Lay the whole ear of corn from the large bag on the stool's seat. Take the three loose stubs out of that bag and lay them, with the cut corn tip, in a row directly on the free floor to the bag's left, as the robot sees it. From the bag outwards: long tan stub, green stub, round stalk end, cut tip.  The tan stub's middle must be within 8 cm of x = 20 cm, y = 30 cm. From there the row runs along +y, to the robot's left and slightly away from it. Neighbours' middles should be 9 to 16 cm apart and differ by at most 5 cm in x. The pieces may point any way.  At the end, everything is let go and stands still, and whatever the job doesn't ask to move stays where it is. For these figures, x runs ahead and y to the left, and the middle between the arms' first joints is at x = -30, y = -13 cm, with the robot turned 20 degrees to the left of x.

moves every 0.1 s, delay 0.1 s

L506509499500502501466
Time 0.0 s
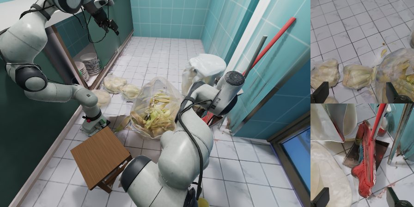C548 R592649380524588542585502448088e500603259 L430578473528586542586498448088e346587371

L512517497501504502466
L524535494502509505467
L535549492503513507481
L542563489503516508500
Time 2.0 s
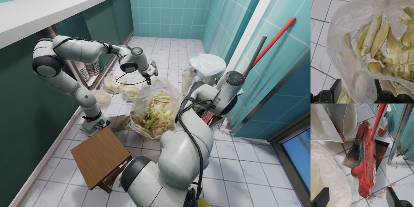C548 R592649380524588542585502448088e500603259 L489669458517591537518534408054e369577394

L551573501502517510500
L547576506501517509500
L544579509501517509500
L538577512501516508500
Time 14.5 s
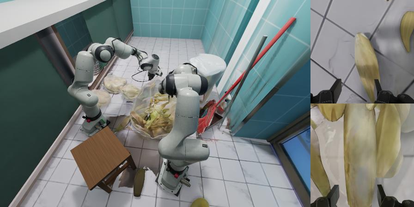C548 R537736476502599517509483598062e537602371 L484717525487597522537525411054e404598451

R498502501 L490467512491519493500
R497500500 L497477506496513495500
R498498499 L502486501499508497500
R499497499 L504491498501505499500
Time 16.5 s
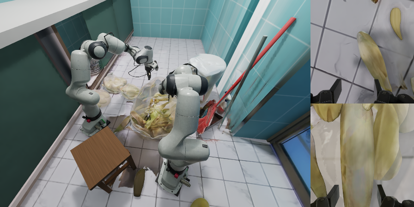C548 R537737477501598518509482598062e538603371 L481707529497599514520514403054e396594451

hold
hold
hold
R500500500499500500460
R500500500499500500460
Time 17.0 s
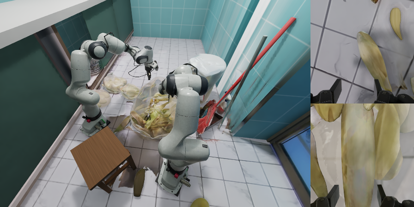C548 R537737477501598517509483598062e538603371 L481707529497599514520514403054e396594451

R500500501500500500460
R500500502500500500460
R500500502500500500461
R500500502500500500461
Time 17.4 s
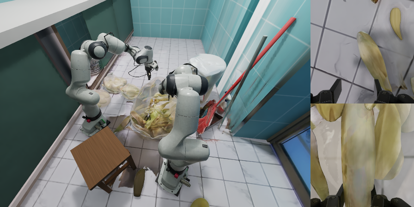C548 R537737476501599517509483598040e538603371 L481707529497599514520514403054e396594451

R500500502500500500461
R500500502
R500500502
R500500502
R500500502
R504497501
R508493499
R514489496500503500490
R520485493500506500490
R522480488501510500490
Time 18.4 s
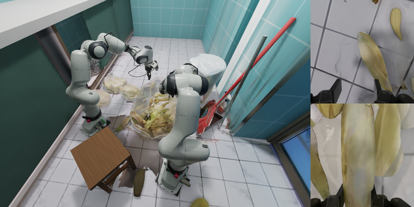C548 R539737476502599516510484598040e538602371 L481707529497599514520514403054e396593451

R523477483501514500490
R519475474501518500490
R515473467500520500490
R508469458500521500490
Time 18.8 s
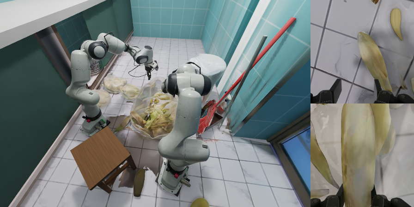C548 R546732474504599516523483596040e539599367 L481707529497599514520514403054e396593451

R503466452500521500490
R497461448501520500490
R493457445501518500490
R488449444501514500490
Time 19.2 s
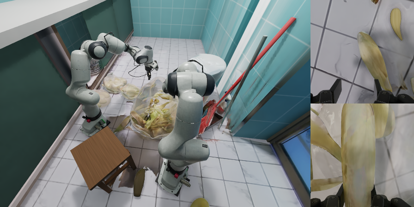C548 R548724463507599514542484589040e538591358 L481707529497599514520514403054e396593451

R484443443501511500490
R475436442501505501490
R468432442501500503490
R461433440501497504490
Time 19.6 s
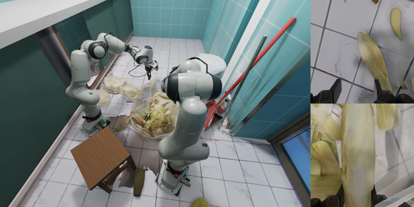C548 R544709450509599513549485586040e536582341 L481707529497599514520514403054e396593451

R456435438501495505490
R451440436501495507490
R449444434501494507490
R449449432502493508490
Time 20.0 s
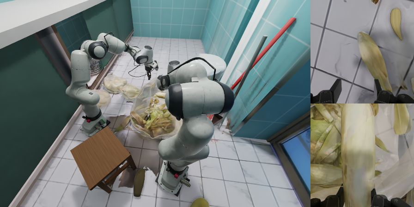C548 R533691433507599511546487588040e535576317 L481707529497599514520514403054e396593451

R449453431502493508490
R449457429502492509490
R448460427502492509490
R448463427502492509490
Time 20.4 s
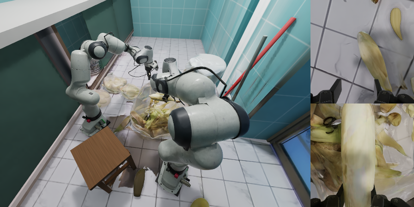C548 R521677414503599510541490590040e536577294 L481707529497599514520514403054e396593451

R447465426502492509490
R447466426502492509490
R447466427502493509490
R445468428502494510490
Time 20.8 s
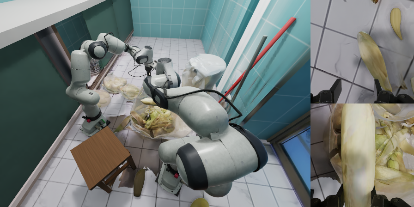C548 R508668393499600508534493594040e540584273 L481707529497599514520514403054e396593451

R443469428502494510490
R441472429502493510490
R440475430502493510490
R437478431501493511490 L506501492499502500500
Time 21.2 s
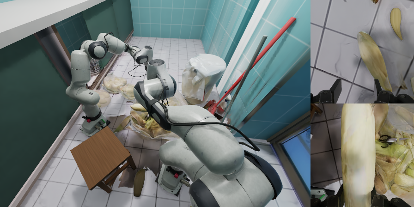C548 R493659373494600508528494596040e547594259 L481707529497599514520514403054e396593451

R436480431501493511490 L511501485499503500500
R434483432500493511490 L521502470500506500500
R433485433500493510490 L529503458500508500500
R431486435499493510490 L537504445500510500500
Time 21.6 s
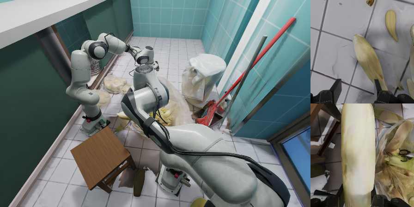C548 R477655353489599508522495597040e555602253 L485707525497599514517514403054e397593450

R429486435498493510490 L540505436500511500500
R426486436498492510490 L540509433500512500500
R424487437498492510490 L539511434501513500500
R423488441497493510490 L536520439501513500500
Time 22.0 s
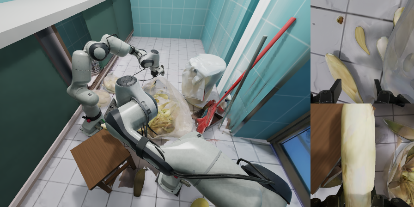C548 R459655334485599507516496599040e559604252 L499708507499599512507512401054e402594447

R423490443496493510490 L536528444502514500500
R431498452495493509490 L532538454502513499500
R439505459495494509490 L530544461501512499500
R453516471494496508490 L522540473501510498500
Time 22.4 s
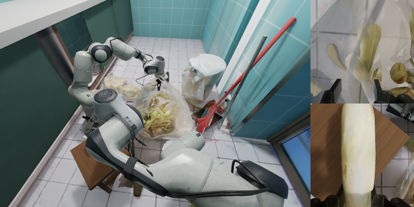C548 R443656319481598507509495599040e558603253 L509714489499599513494513401054e407595444

R464525479495498507490 L516534484501507498500
R474523486495499507490 L510520495501505498500
R481520491495499507490 L506509502502503498500
R486515493496500507490 L504501505502502498500
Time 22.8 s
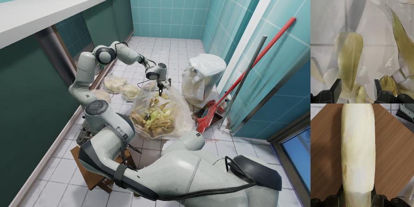C548 R435665314480598505507496600040e555600255 L513724482500599511488511401054e412600446

R487512493496500507490 L504498506503502498500
R487505493496499508490 L504499505503502498500
R487500493497499507490 L503500504503502499500
R489499493496499507490 L502500502
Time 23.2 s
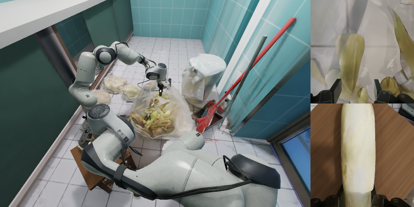C548 R435669314480598505507496600040e555600255 L514724483501599512487512402054e412600447

R489498493496499506490
R489498493496499506490
R489498493497499506490
R490498494497499505490 L499502499
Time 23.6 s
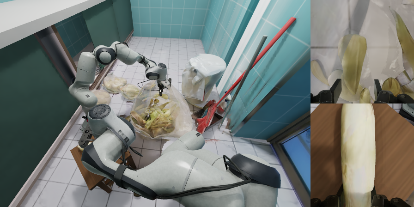C548 R434669314478598504508498600040e555600256 L515724484502599514487514402054e412600447

R493497496498499504490 L499502499
R496496498498499503490 L499502499
R498495500
R499496501
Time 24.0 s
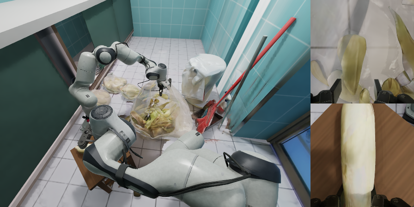C548 R432669312475597502507500600040e557599257 L515724483502599514487514402054e412600447

R500498501
hold
hold
hold
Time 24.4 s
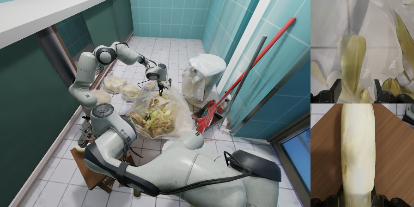C548 R432669312474597501507501600040e557598258 L515725483501599514487514402054e412600447

R500500500501500500530 L504508506497499500500
R500500500501500500530 L510517512495497500500
R500500500501500500530 L512524515494497500500
R501500500501500499522 L515528514494497500500
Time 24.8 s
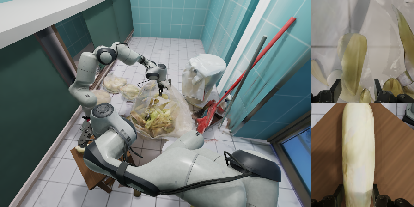C548 R432668312473596501506501600054e557598258 L514726485501599513488513402054e413602448

R504492499500500499509 L514530510495499500500
R506483499 L513529507496500500500
R513462499 L511526504497501500500
R521443499 L510524504
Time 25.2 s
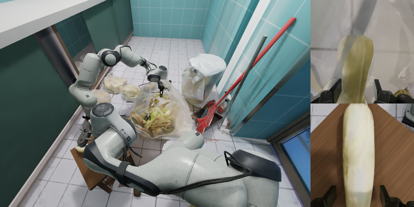C548 R431666312473596501506501600070e557598258 L516735487500600510491510401054e416608452

R528430500 L509519503
R532424500503501498500 L508515502
R530437500503502497500 L507509502
R526452501503503497500 L507504503
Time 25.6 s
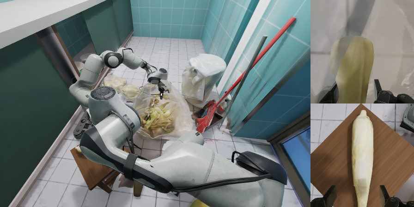C548 R436647311471596499504503600070e560600257 L516742487500600509490509401054e418612453

R519474502503503496500 L506502505
R514489504502504495500 L506501505
R512498505502504495500 L506501505
R511501505502504495500 L506501505
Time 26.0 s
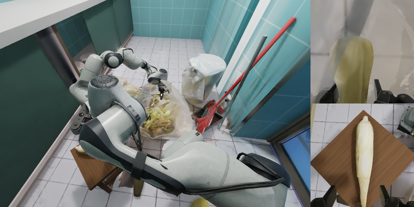C548 R439638311470595499503502600070e562601257 L517742487500600509490509401054e419612453

R510501505502504495500 L505501505
R510501505502504496500 L504502504
R508500504501503497500 L501503504
R505499503501502498500 L500503503
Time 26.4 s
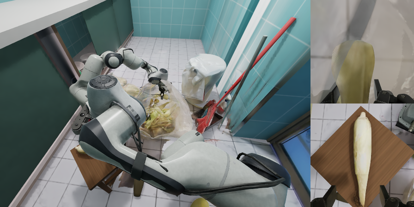C548 R441638311473596501505501600070e562601257 L518741487501600509490509401054e419612453

R503499502 L499503502
R501499501 L498503501
L498503500
L497503500
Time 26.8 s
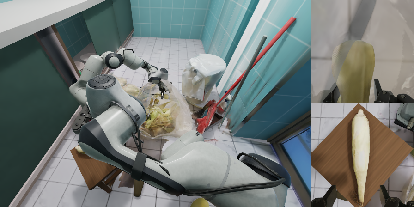C548 R442638312474597502507500600070e562601257 L519742488501600509489509401054e420613454

L497503499
L497502499
L497502499
L497502499
L497502499
L497502499499500500460
L497502499499500500460
L497502499499500500460
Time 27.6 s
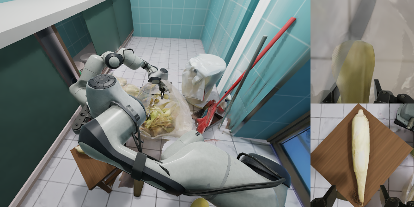C548 R442638312474597502507500600070e562601257 L519742488501600509489509401047e420613454

L499501498499500500461
L498501494499500500476
L498501493499500500479
L498501494499500500479
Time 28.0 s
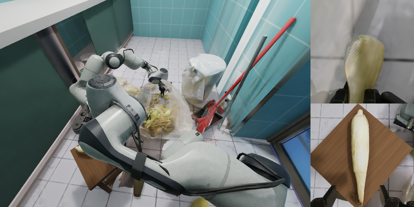C548 R442638312474597502507500600070e562601257 L518742489501600509489509401021e420614454

L498500494499500500479
L498500495
L498500495
L498500495
L498500495
L498491494
L498482494
L498468494499498500490
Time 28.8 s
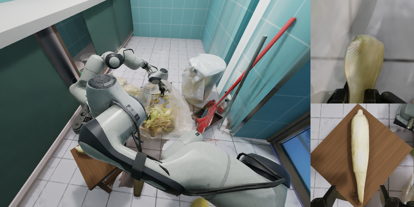C548 R442638312474597502507500600070e562601257 L519742488501600508489508401021e419613454

L497454497499496501490
L494434501499492501490
L493419505498489502490
L487419513498487502490
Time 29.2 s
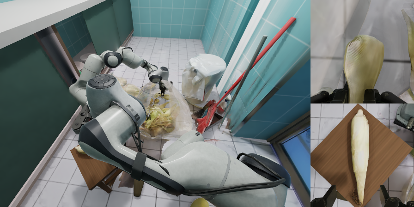C548 R442638312474597502507500600070e562601257 L519736484500600504493504400021e418611453

L482426520498486501490
L471445533498485501490
L462462542497484501490
L450476553495482501490
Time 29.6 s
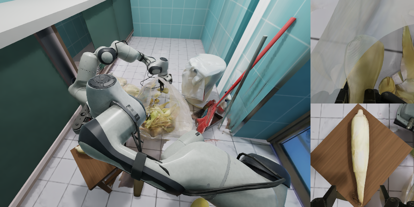C548 R442638312474597502507500600070e562601257 L514719489498600500506500400021e412603451

L442484559494481501490
L436486564494482501490
L434485565495482502490
L435483563496482502490
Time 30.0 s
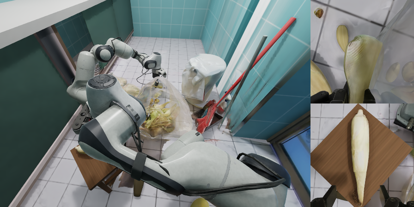C548 R442638312474597502507500600070e562601257 L498718506497600491524492403021e404602456

L437481562496482502490
L440481561495482502490
L443481563495483502490
L452492559495483501490
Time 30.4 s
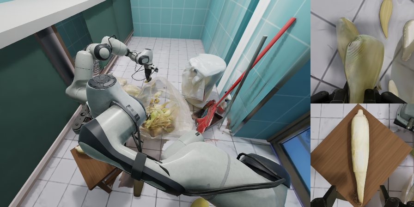C548 R442638312474597502507500600070e562601257 L477719523497599484542487410021e397602460

L461505555495483501490
L475526546494483500490
L486543540494482500490
L497548532494484500490
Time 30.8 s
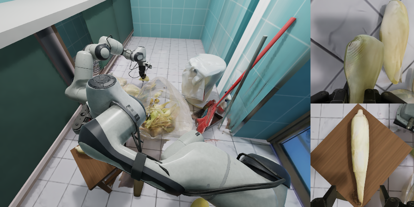C548 R442638312474597502507500600070e562601257 L462723536498597478556483419021e394606466

L503546527496485501490
L508533522498489500490
L509520520501492500490
L507508516502495500490
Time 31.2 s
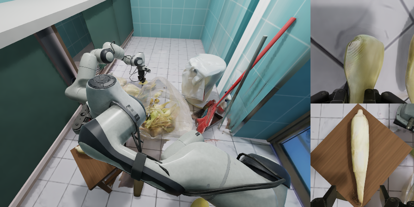C548 R442638312474597502507500600070e562601257 L460740539500596470565477428021e395617474

L504501513503496500490
L503499512504497501490
L503499512504497501490
L503499512504497501490
L503499512504497501490
L503499512504497501490
